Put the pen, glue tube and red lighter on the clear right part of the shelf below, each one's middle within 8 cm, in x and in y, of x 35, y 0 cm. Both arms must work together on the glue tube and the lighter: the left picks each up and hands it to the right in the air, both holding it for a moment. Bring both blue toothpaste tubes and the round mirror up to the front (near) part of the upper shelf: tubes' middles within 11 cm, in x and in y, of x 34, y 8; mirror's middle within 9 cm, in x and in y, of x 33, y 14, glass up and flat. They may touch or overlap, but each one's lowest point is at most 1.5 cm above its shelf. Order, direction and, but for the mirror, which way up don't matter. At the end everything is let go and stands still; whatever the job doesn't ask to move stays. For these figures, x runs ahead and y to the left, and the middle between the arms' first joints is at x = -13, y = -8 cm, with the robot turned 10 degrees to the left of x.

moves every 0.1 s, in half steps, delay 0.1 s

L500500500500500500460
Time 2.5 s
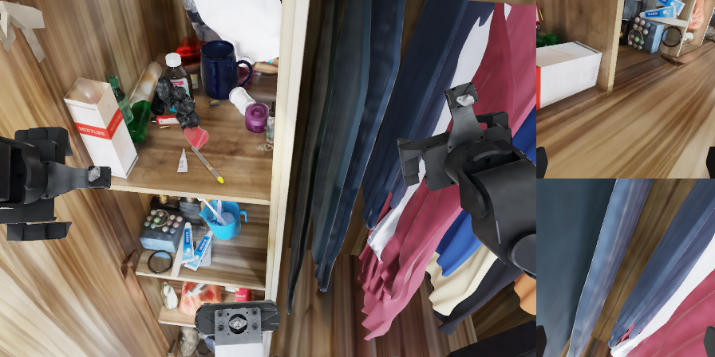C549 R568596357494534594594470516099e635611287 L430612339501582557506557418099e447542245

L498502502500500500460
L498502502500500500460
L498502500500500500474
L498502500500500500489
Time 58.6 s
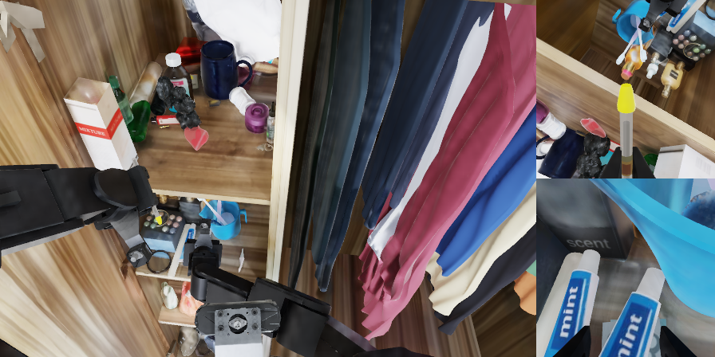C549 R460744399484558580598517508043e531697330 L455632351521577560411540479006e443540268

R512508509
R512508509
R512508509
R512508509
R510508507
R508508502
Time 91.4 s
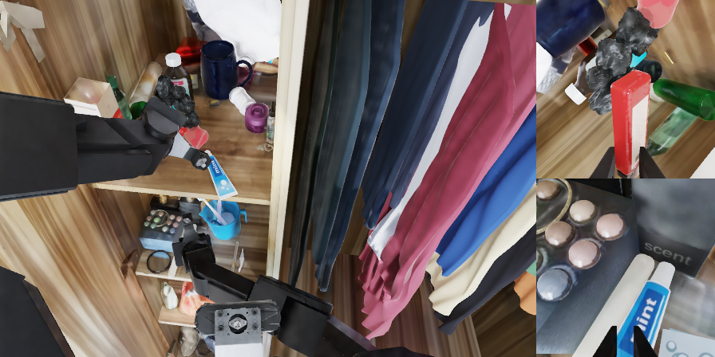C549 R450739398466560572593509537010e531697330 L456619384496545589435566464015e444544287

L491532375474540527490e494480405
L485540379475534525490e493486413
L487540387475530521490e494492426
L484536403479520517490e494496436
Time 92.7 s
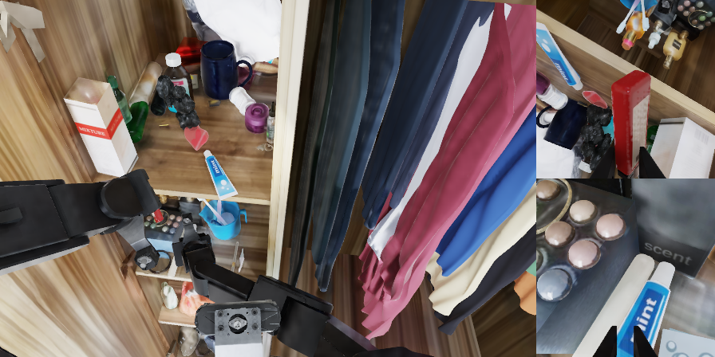C549 R450739398466560572593509537010e531697330 L454629352513567573411540479015e443540264

hold
hold
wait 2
R504506506504498500500
R507514512508498498500
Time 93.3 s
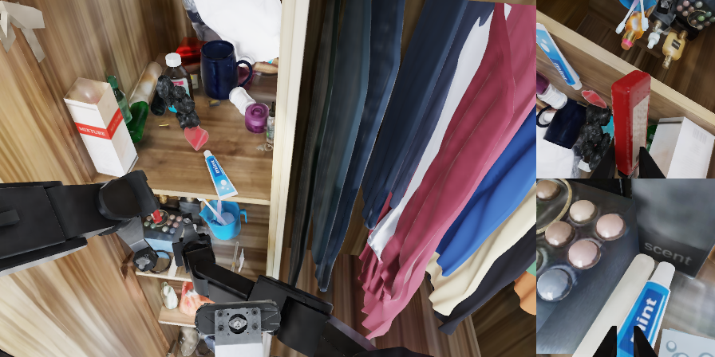C549 R449739399465559573592509537010e531697330 L454629351513567573411540479015e443540264

R519530513502500494500
R525538512498502492500
R526532496498502494500
R529530480498502496500
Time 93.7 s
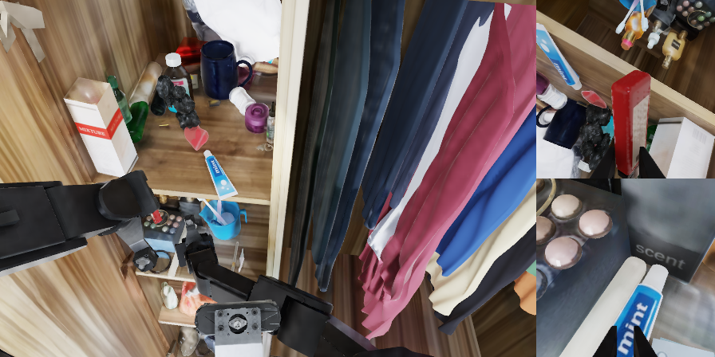C549 R451742401466558574592506538010e532697330 L454629351513567573411540479015e443540264

R525526449
R519526421e533528476
R498524424494496500500e521520481
R493522421494494500500
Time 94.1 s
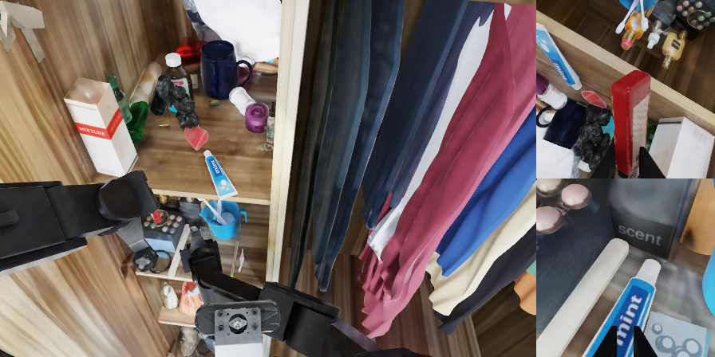C549 R455742394468557576593504536010e536699328 L454629351513567573411540479015e443540264

R501522418
R497524422494496502500
R498522440494496500500
R503520450
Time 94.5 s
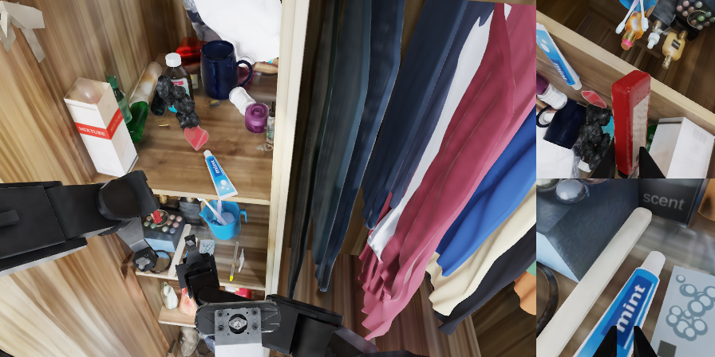C549 R454743384468557575593504536010e538702325 L454629351513567573411540479015e443540264

R496508458496496502500
R488494467498496506500
R491482477502500506500
R495474482504502506500e504498502
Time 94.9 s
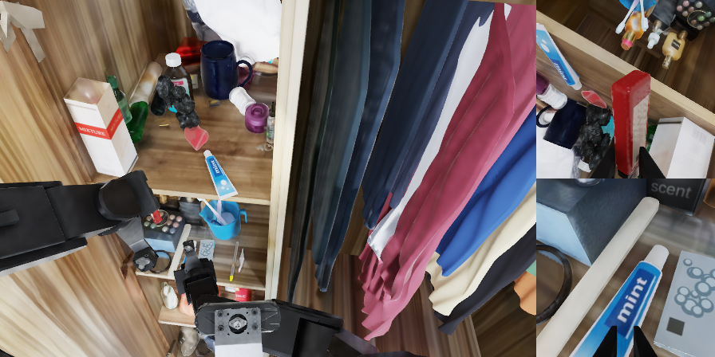C549 R454741381468557576593505536010e538703324 L454629351513567573411540479015e443540264

R491488483500508506536e488500497
R486498491498512504536
R486500499496516504522
R476500495496514506500
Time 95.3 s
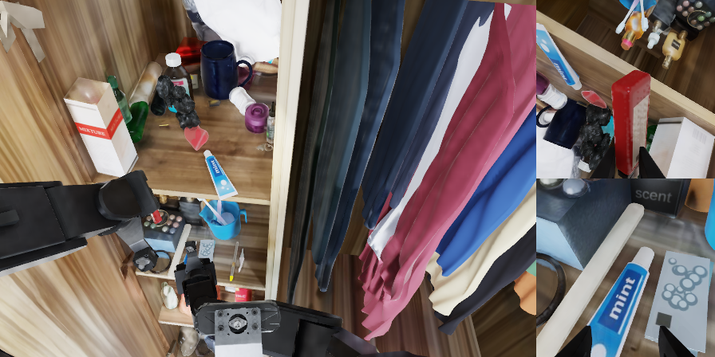C549 R455740381474556579596506527044e536703324 L454629351513567573411540479015e443540264

R480502493496506506500
R491510489494502502500
R499514488
R497510488
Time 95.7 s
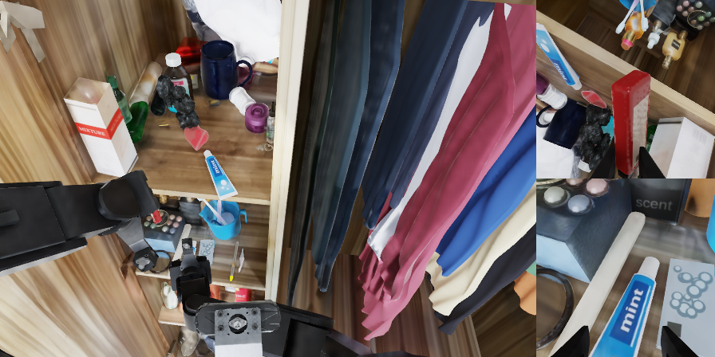C549 R453739382475556579597508525044e533703323 L454629351513567573411540479015e443540264

R495510488
R495510488
R495508490
R494502494
R494498498
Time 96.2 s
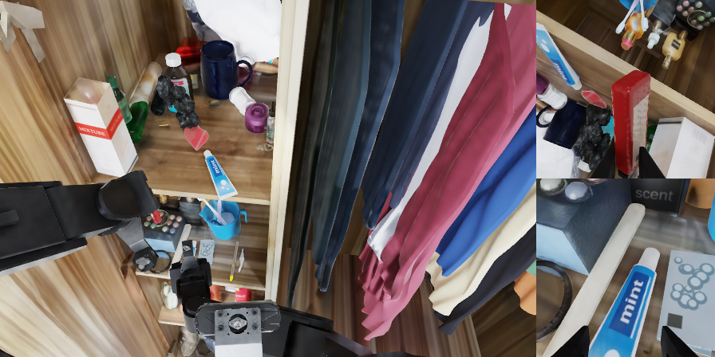C549 R453740380475557578597508524044e533703322 L454629351513567573411540479015e443540264

R496500498
hold
hold
hold
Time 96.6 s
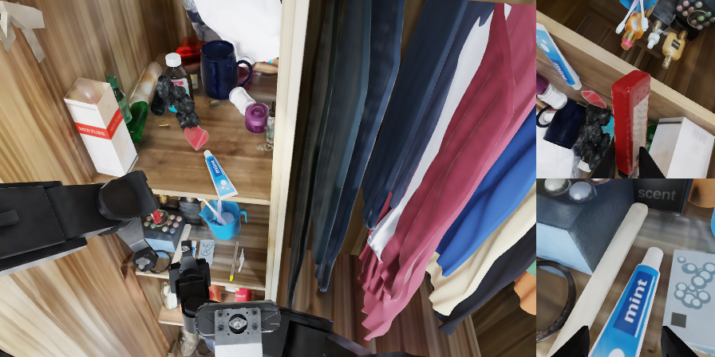C549 R453740380475557578597508524044e532703322 L454629351513567573411540479015e443540264

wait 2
R499502516496498496500
R500504530492494494500
R502496534496496494500
R505484544500496494500
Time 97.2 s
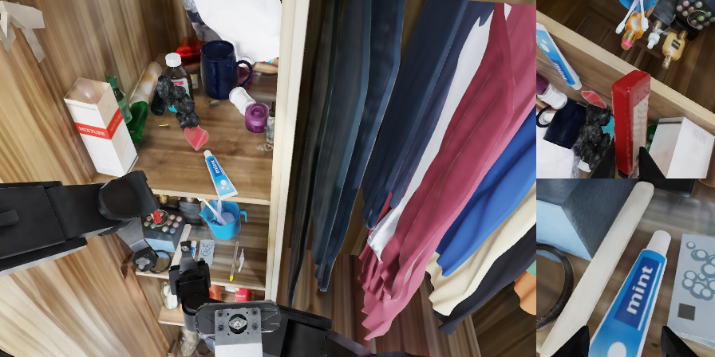C549 R452743381475562574596507526044e532703323 L454629351513567573411540479015e443540264

R502492536498494494500
R506494536500496494500
R506498530500496496500
R506500526
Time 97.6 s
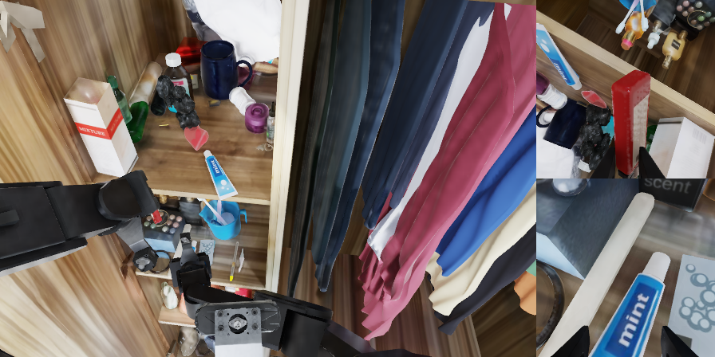C549 R452744385474565571595505530044e531699327 L454629351513567573411540479015e443540264

R507500522502498496500e501480522
R509502523e501480522
R507502522504496494500
R509504515
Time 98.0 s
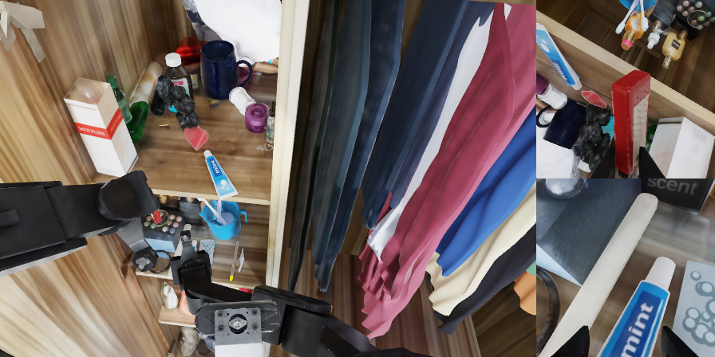C549 R451745387473566571595506531044e531698329 L454629351513567573411540479015e443540264

R511502513
R511500511
R511500511
R509500511
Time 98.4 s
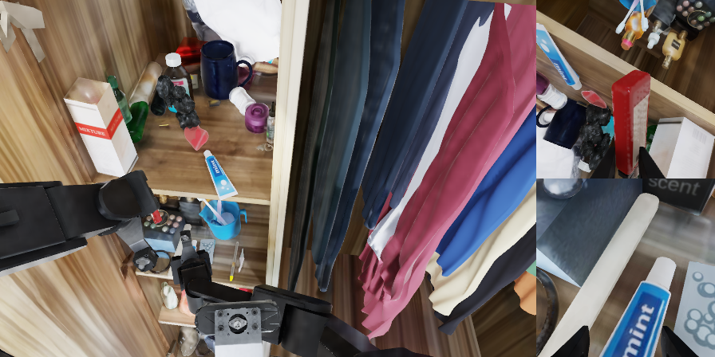C549 R451745387473566570595505532044e531697329 L454629351513567573411540479015e443540264

R507500510
R506498508
R504498504
hold
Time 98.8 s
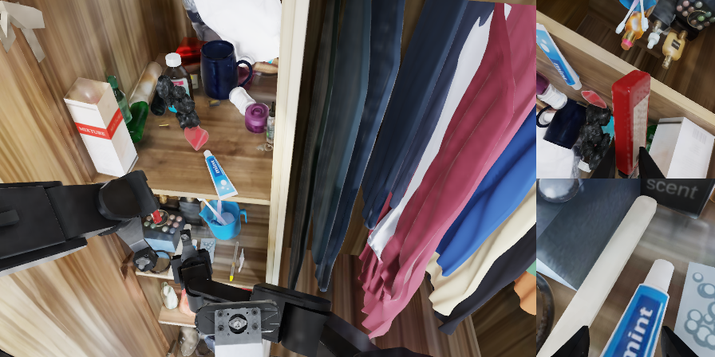C549 R452745388473566571595504532044e531697330 L454629351513567573411540479015e443540264

R502498502
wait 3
R502498502500500500495
R502500502500500500495
R502500500500500500493
R502500500500500500493
R502500500500500500493
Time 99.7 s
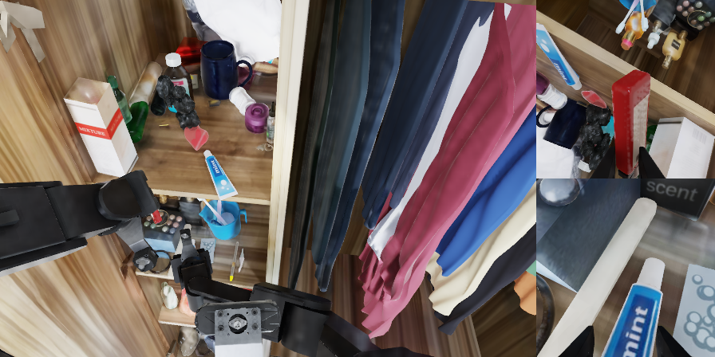C549 R452745388474566571595504532035e531696330 L454629351513567573411540479014e443540264

R500500500500500500493
R498500498500500500493
R498500498500500500493
R498498498500498500493
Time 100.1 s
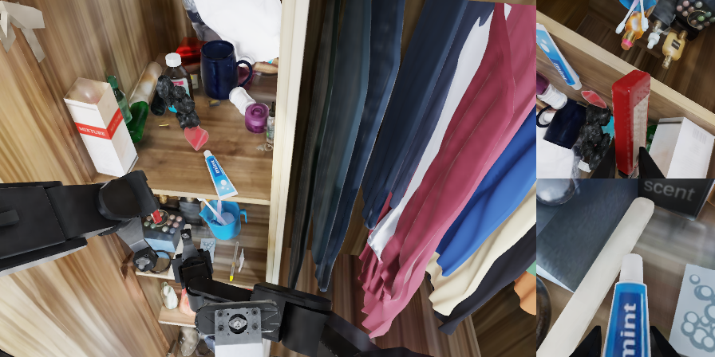C549 R452745388474566571595504532029e531696330 L454629351513567573411540479014e443540264

R498500498500498500495
R500500500500500500507
hold
hold
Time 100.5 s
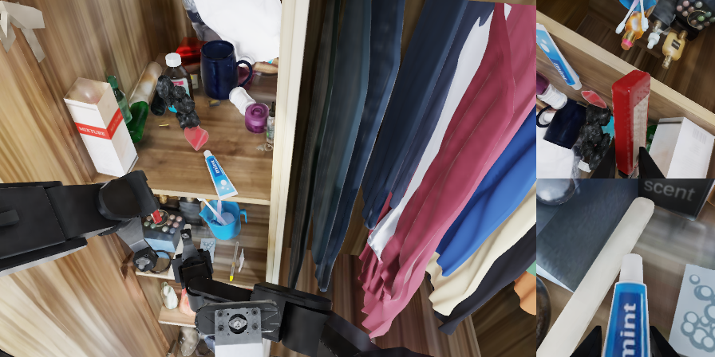C549 R452745388474566571595504532029e531696330 L454629351513567573411540479014e443540264

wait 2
R500494500500500500490
R500488500
R500476498
R498464496
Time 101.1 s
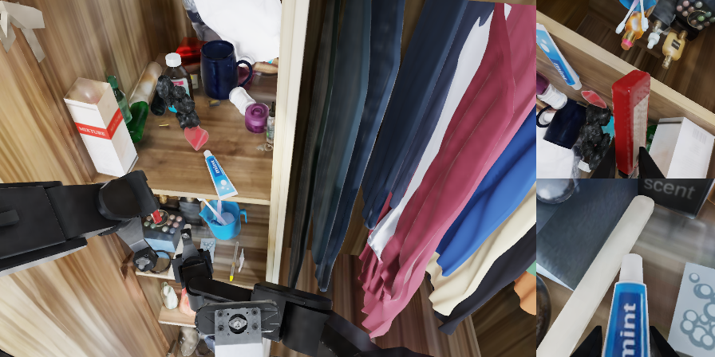C549 R453745387475567569595504531028e532696331 L454629351513567573411540479014e443540264

R497442488
R493428476504498504490
R501414454519492515490
R510406440533488524490
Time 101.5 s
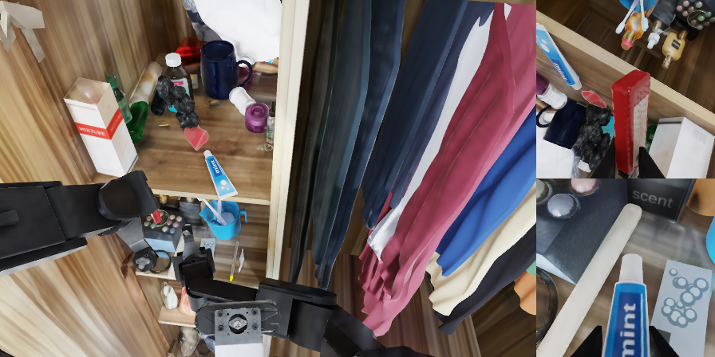C549 R455736385475565572595503530028e536695332 L454629351513567573411540479014e443540264

R525418421529488526490e573526480
R523434407525488523490e564530472
R515422411529486526490
R517420413526486528490
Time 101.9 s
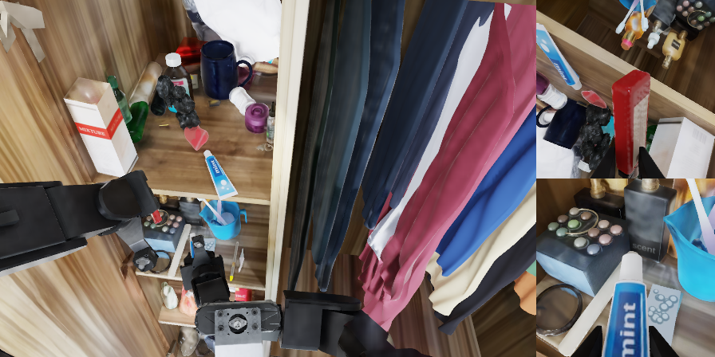C549 R461716373461537584592509538028e550699329 L454629351513567573411540479014e443540264

R525426413527488526490
R531426418527490526490
R529424418525490525490
R531422420527490524490
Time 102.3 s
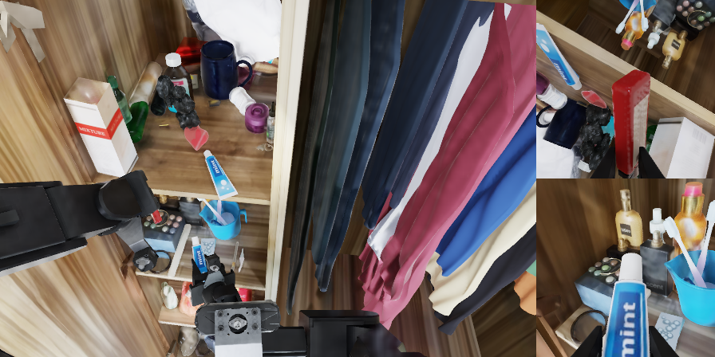C549 R468700359453510587588514546028e559703324 L454629351513567573411540479014e443540264

R530412426525490519490
R530406432521492515490
R523392445517492509490
R518380461516494505490e488478531
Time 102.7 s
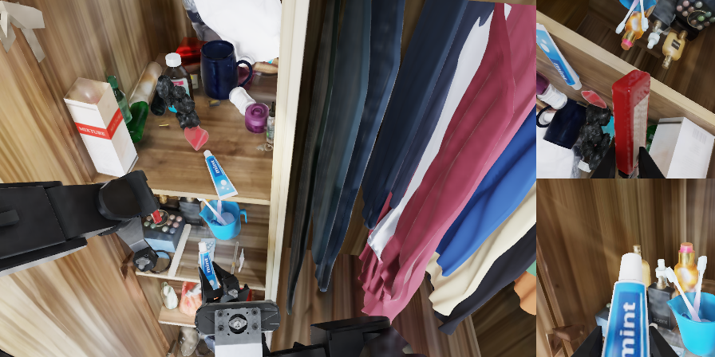C549 R475683347450493586585512550028e563703323 L454629351513567573411540479014e443540264

R513366477516496501490e483486521
R517378485506502498490
R513368489508502498490
R511354491510502503490
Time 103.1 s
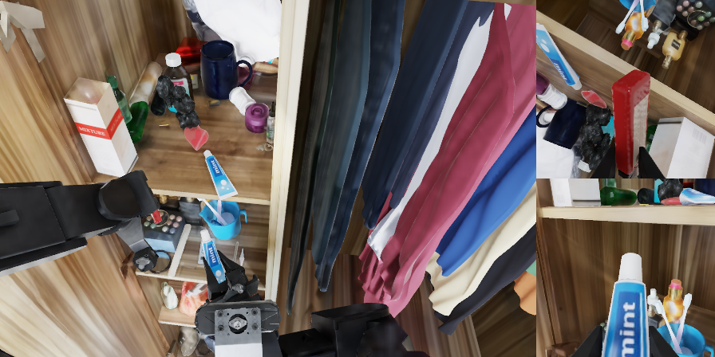C549 R478662344449492586586499551028e560698329 L454629351513567573411540479014e443540264

R509356513506504502490
R502364530500504500490
R491396550496504502490
R483434555492502504490e458472526
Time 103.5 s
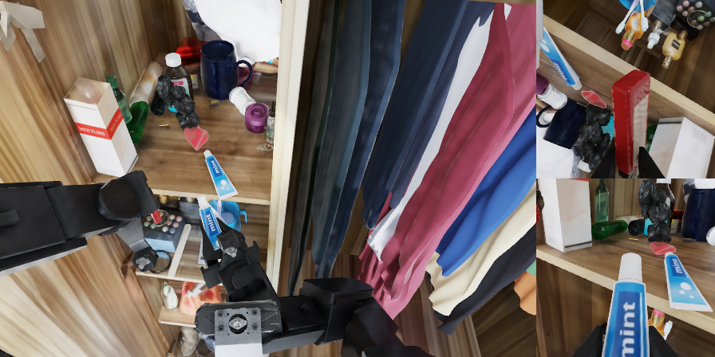C549 R479640350451496587587495549028e552691338 L454629351513567573411540479014e443540264

R478468565486504497490e467488510
R485484551486506503490
R483490551488506499490
R474492561484504497490
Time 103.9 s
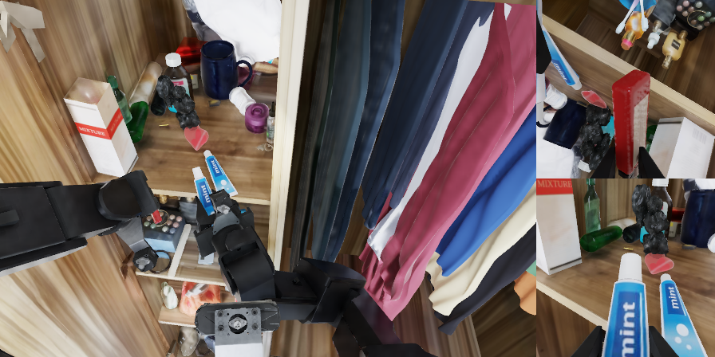C549 R476638360452506587587497548028e548686342 L454629351513567573411540479014e443540264

R471488576484508497490e471476516
R477490553490506499490e472490506
R479496547488504501490
R477498545486502499490
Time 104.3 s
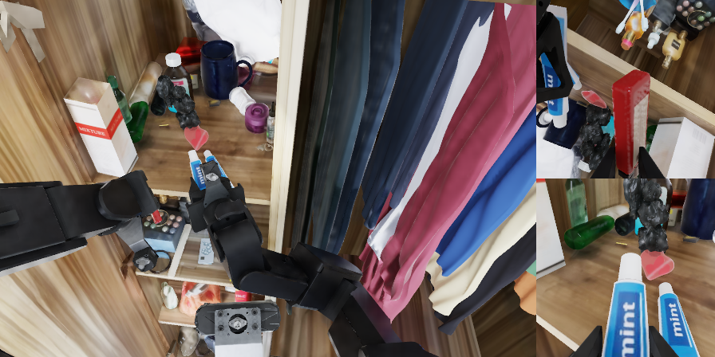C549 R472639370454517587588498547028e546682344 L454629351513567573411540479014e443540264

R481492549490506499490
R478494537492502500490
R482496529492502502490
R485498521494502502490e493478514
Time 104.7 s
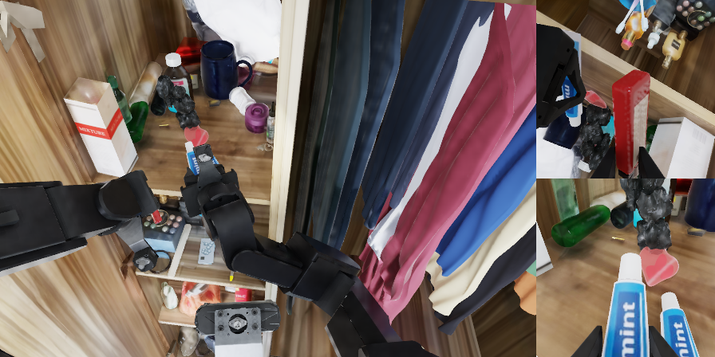C549 R470639378457522587589499545028e545679346 L454629351513567573411540479014e443540264

R485502513496500502490e497478514
R487506509498500498490
R491514512494500498490
R493514514494502498490
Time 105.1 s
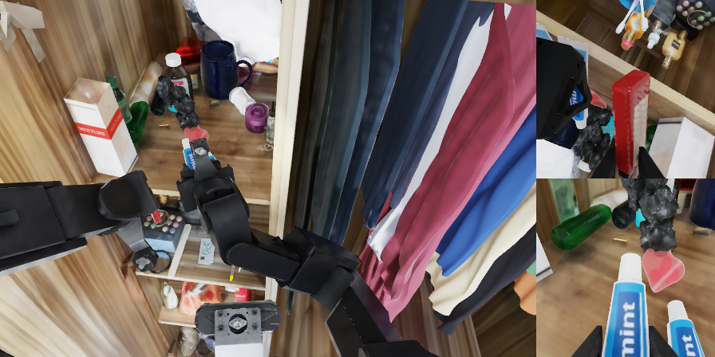C549 R468640380456525586589501545028e545677348 L454629351513567573411540479014e443540264

R495514514
R493514516496502498490e504484508
R495516514494502496490e504484508
R499512514498504494490
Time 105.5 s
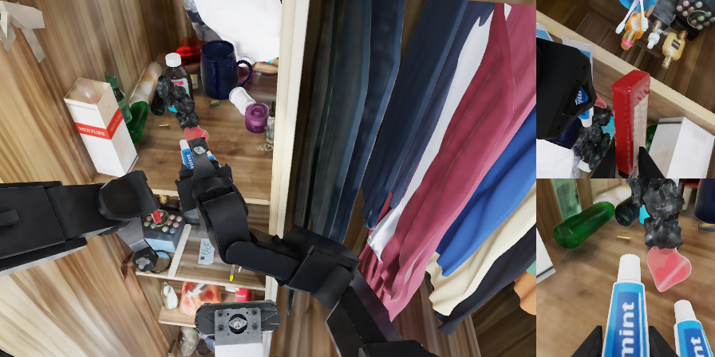C549 R466640380455526585589501546028e544676348 L454629351513567573411540479014e443540264

R503510512
R503512512
R503512512
R503512510
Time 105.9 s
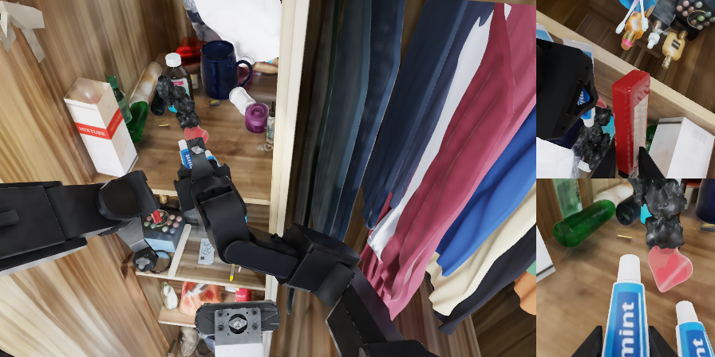C549 R466640380455526586589501546028e545675349 L454629351513567573411540479014e443540264

R503512510
R503512510
R503512510498502498514
R501510510498502498513
R502506506498502498509
R496498496
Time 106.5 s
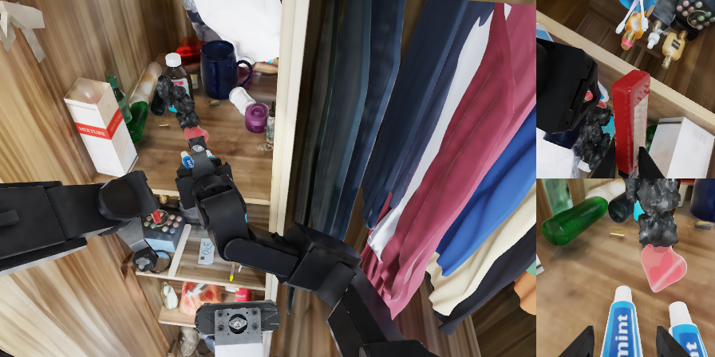C549 R467642382458528586590500544039e545675349 L454629351513567573411540479014e443540264

R494498494
R496496496
R506480470508496506500
R515466447515496513500
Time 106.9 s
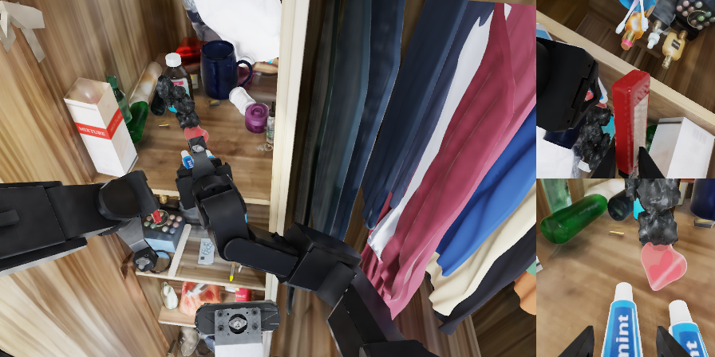C549 R468641382458526587590500543039e545675348 L454629351513567573411540479014e443540264

R518460431519494515500
R524480427511490515500
R532492426505488514500e523522487
R541494424507488516500e525528483
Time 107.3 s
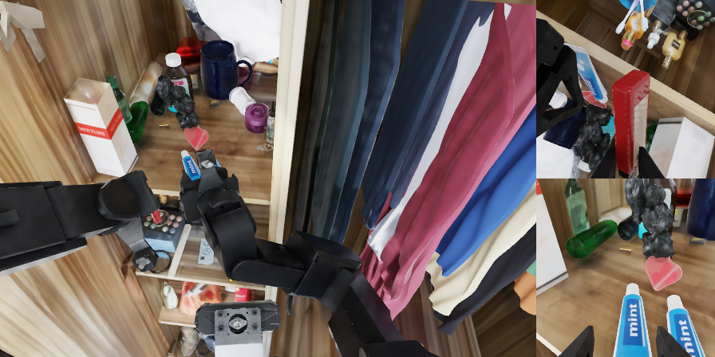C549 R472636369453514587588505547039e546678347 L454629351513567573411540479014e443540264

R525494447505490510500
R517498447497484516500
R517496441495476524500
R514500439490470527500
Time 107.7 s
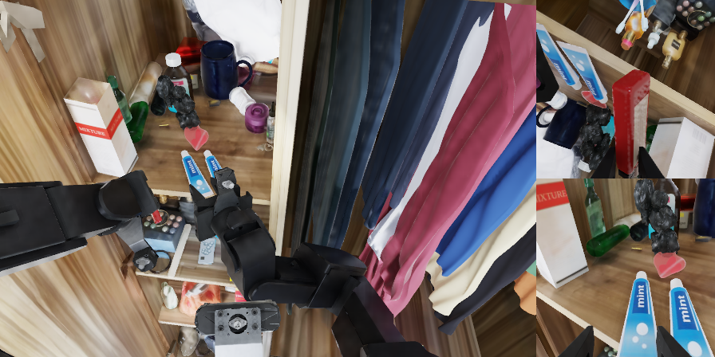C549 R475635359442508581581515556039e549682344 L454629351513567573411540479014e443540264

R513500453488474527500
R508496462488476527500
R508498466486474527500
R512498469486476527500
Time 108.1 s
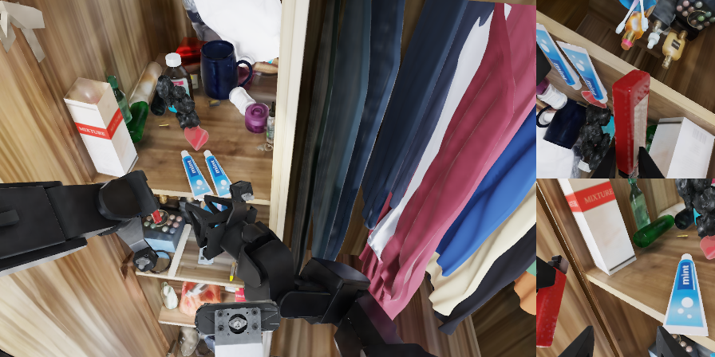C549 R473636351425504566563534570039e552689339 L454629351513567573411540479014e443540264

R516496471488478527500
R510498469486476527505
R514498473486480527505
R510498475484480527500
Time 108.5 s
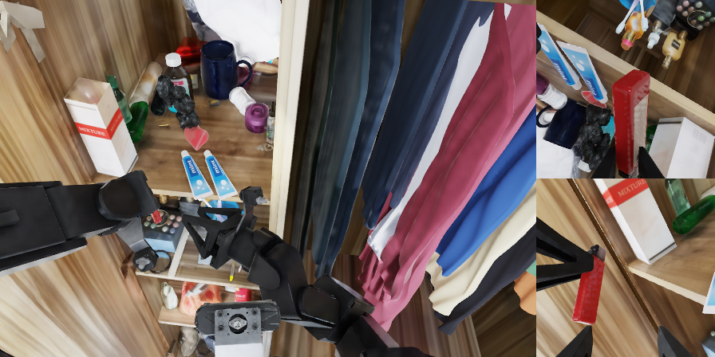C549 R472637345414495551542550575042e554699329 L454629351513567573411540479014e443540264

R504498474482478527500
R489496481480484527500
R475496490475488525500
R456496497477490519500
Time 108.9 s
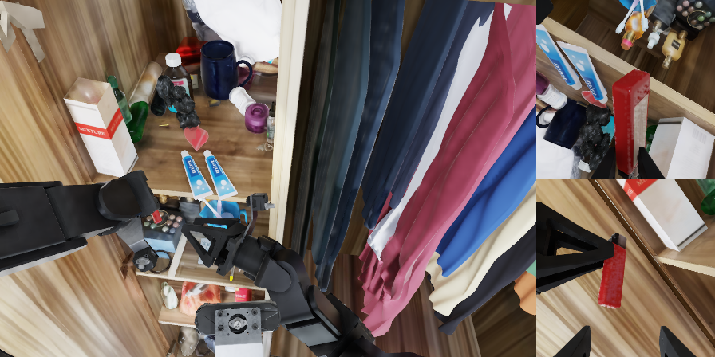C549 R469637340409487539522566572043e551707319 L454629351513567573411540479014e443540264

R457498518481500511500
R461502516486498505500
R465498512492498504500e481490515
R471498512e495484524
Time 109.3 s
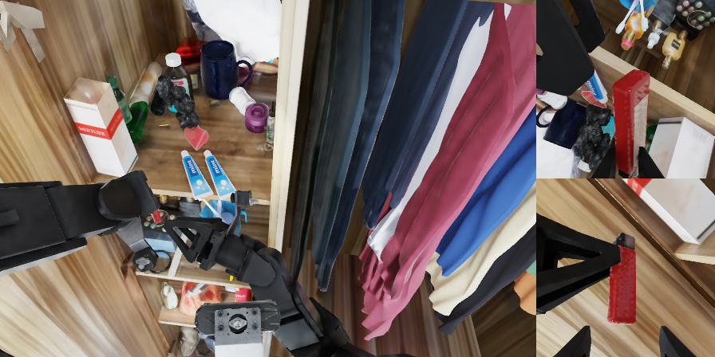C549 R463637343410486540517574565043e543708318 L454629351513567573411540479014e443540264

R473496508
R484494505
R486496505
R484490503e501484522
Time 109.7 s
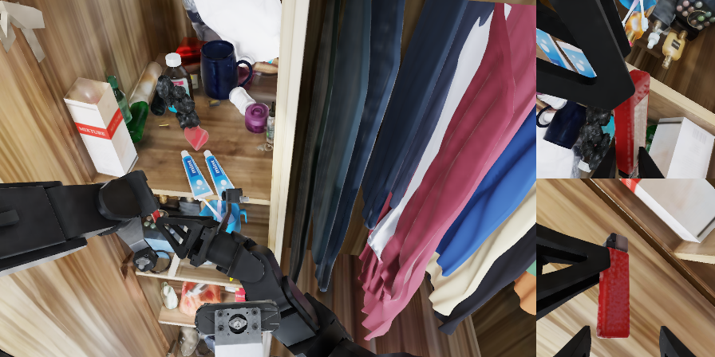C549 R460638344409487540519574565043e542706320 L454629351513567573411540479014e443540264

R482488505e500480528
R482490505
R486496507
R490498505500500500460
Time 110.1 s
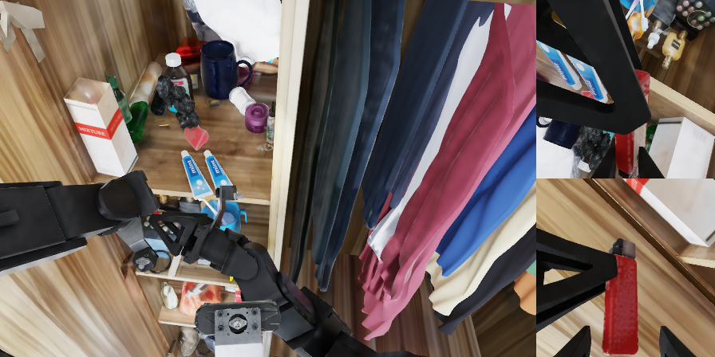C549 R457637345409487540518574565043e542704323 L454629351513567573411540479014e443540264

R494494502502500502460e503490512
R496496502500500500472e503490512
R498496504502500498478
R500496504502500500478
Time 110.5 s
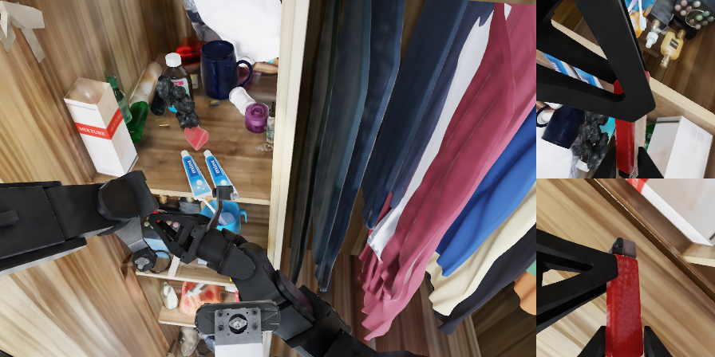C549 R456636345409486539516574565023e542704323 L453629351512567573411540478013e443540264

R500496504502500500478
R500498506
R500498504
hold
hold
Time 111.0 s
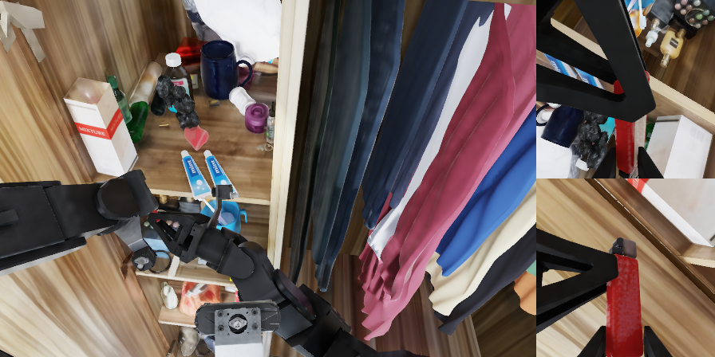C549 R456636345409486539517574566023e542704324 L453629351512567573411540478013e443540264

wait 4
L502502498500502500532
L502502498500502500532
L500502498498500502525
L496500500500498502506
L498498504
